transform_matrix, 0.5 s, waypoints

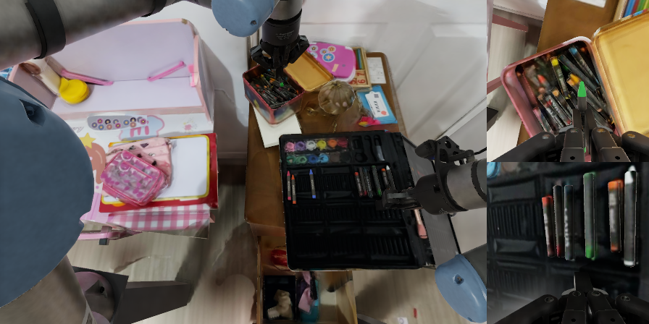R 316 -242 32, 0 43 -90, 14 -90 -42, 0. L 584 23 133, 0 0 -100, 37 -93 0, 5. Camera 123 -7 670, 37 13 -92, 15 -98 -8
right matrix: 0.990 0.138 0.001 0.316 0.125 -0.895 0.427 -0.242 0.060 -0.423 -0.904 0.032; gripper: 0.000
left matrix: 0.927 0.374 -0.004 0.584 0.374 -0.927 -0.001 0.023 -0.004 0.000 -1.000 0.133; gripper: 0.005

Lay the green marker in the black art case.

right matrix: 0.991 0.137 0.001 0.315 0.124 -0.896 0.427 -0.242 0.059 -0.423 -0.904 0.032
left matrix: 0.961 0.277 -0.002 0.481 0.277 -0.961 0.001 -0.055 -0.001 -0.001 -1.000 0.146; gripper: 0.000
